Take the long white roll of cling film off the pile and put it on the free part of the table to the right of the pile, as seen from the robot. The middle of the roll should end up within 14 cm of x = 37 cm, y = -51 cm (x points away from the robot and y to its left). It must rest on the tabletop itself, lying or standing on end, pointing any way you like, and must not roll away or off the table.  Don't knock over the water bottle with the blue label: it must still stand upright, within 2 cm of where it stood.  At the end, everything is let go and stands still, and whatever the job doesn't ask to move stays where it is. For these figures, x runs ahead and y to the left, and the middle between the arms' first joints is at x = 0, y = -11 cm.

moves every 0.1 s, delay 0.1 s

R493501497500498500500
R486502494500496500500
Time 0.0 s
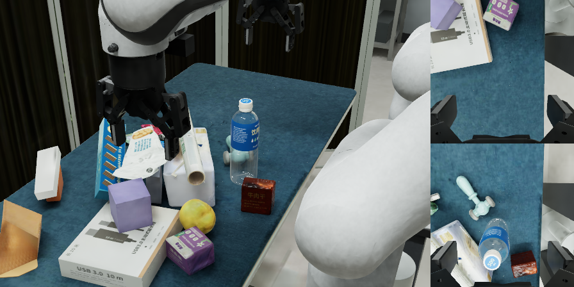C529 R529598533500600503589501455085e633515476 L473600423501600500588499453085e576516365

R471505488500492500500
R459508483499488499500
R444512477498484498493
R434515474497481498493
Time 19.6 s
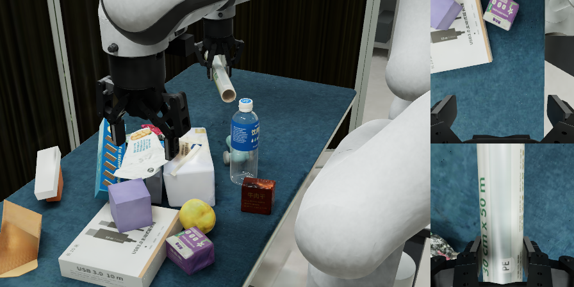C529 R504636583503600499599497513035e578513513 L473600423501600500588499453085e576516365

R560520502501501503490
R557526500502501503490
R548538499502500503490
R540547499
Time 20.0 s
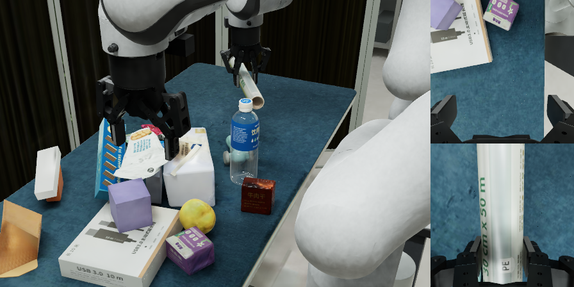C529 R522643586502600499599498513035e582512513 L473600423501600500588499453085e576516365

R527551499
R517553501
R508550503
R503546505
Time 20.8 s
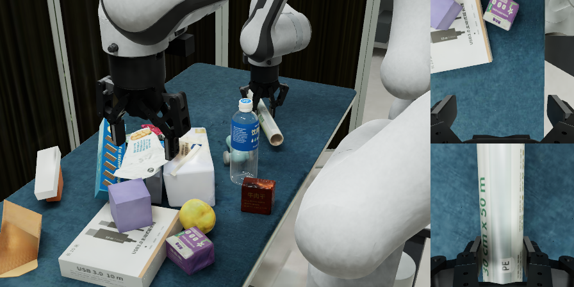C529 R533667584502600499599498514035e574518522 L473600423501600500588499453085e576516365

R495510507
R495508507
R495507507
R496507507
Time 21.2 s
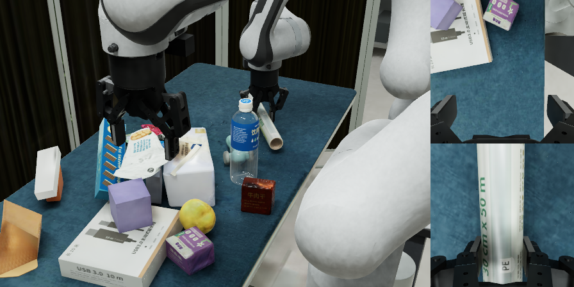C529 R533670584502600499599498514035e573519524 L473600423501600500588499453085e576516365

R496507507
R496506507
R496506507
R496505507
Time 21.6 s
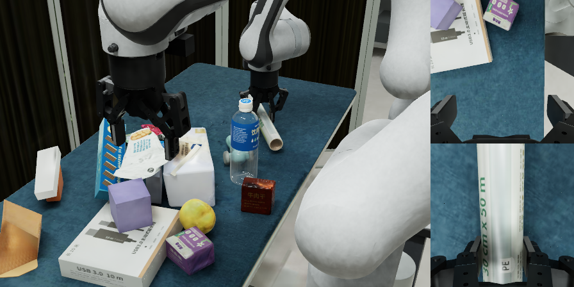C529 R533670584502600499599498514035e572519524 L473600423501600500588499453085e576516365

R496505506
R497504505
R498503504
R499502502
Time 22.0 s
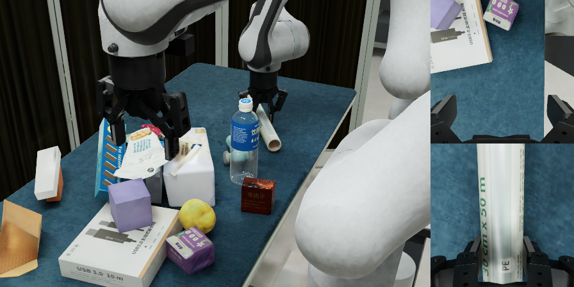C529 R532671585501600500599499513035e572520525 L473600423501600500588499453085e576516365

hold
hold
hold
hold
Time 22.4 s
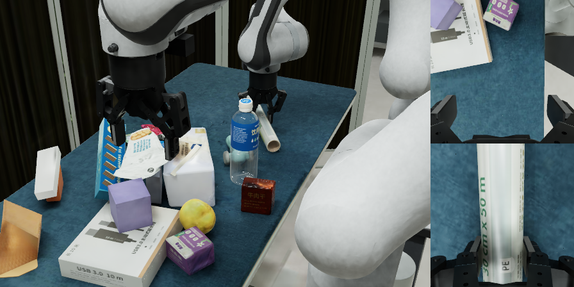C529 R532672586500600500599500513035e571521526 L473600423501600500588499453085e576516365

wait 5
R500498499500500500540
R500497499500500500540
R500496499500500500540
R500496499500500500540
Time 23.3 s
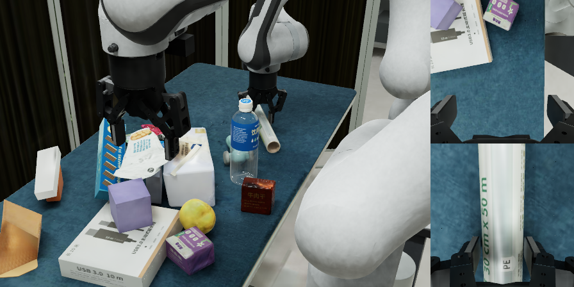C529 R532672586500600500599500513048e571520526 L473600423501600500588499453085e576516365

R501490499500500500531
R501484498499500500520
R502469498499500500509
R503456496
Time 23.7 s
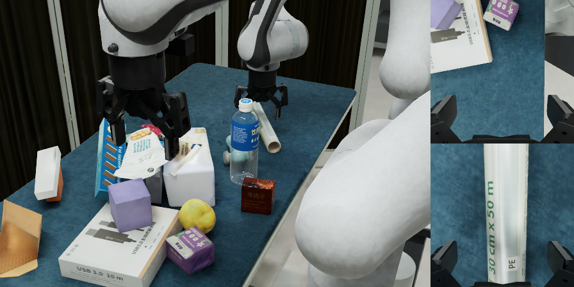C529 R531670587499600501599500513085e573519525 L473600423501600500588499453085e576516365

R505443496
R507435496
R508440495
R509449494500501497500
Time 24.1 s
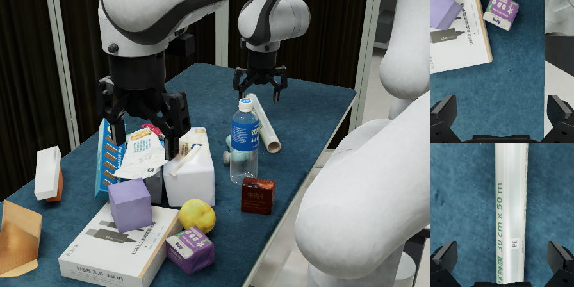C529 R530655587497600500599503514085e580514518 L473600423501600500588499453085e576516365

R509470493500502496500
R509487493500502496500
R510499494500502496500
R510504494500501495500
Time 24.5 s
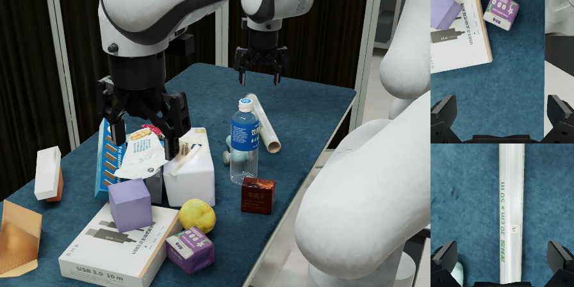C529 R529644587496600500599504514085e587511512 L473600423501600500588499453085e576516365

R510505495500501495500
R509504496500501496500
R507503496500501497500
R504501497
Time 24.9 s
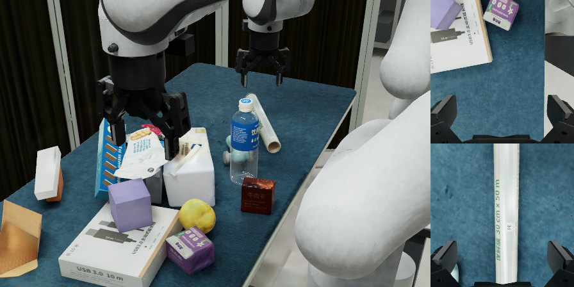C529 R531645586499600500599501513085e587511511 L473600423501600500588499453085e576516365

R502500498
hold
hold
hold
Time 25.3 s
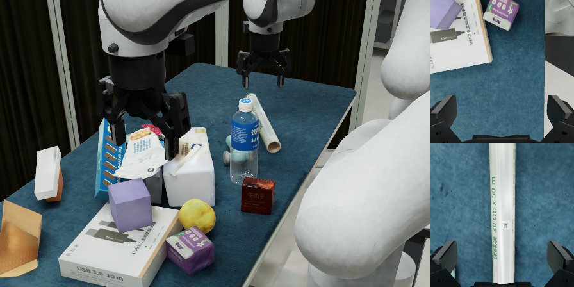C529 R532645586500600500599500513085e587511511 L473600423501600500588499453085e576516365

hold
hold
hold
hold
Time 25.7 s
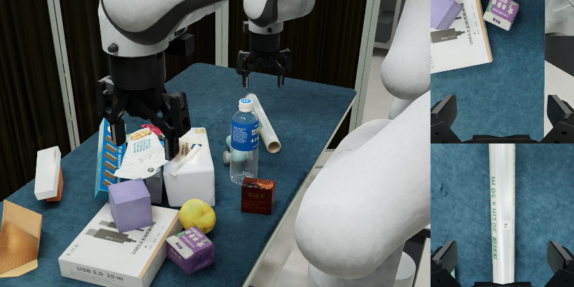C529 R532645586500600500599500513085e587511511 L473600423501600500588499453085e576516365

hold
hold
hold
hold
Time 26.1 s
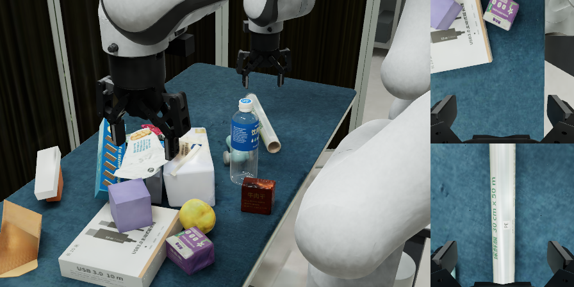C529 R532645586500600500599500513085e587510511 L473600423501600500588499453085e576516365

hold
hold
hold
hold
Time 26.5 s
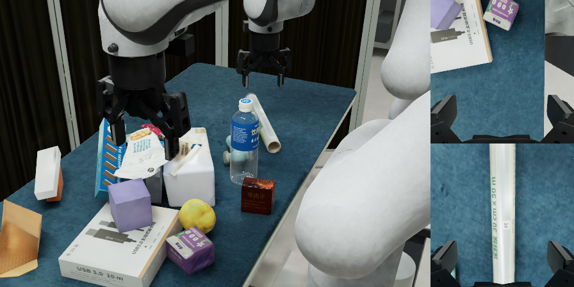C529 R532645586500600500599500513085e587510511 L473600423501600500588499453085e576516365

done
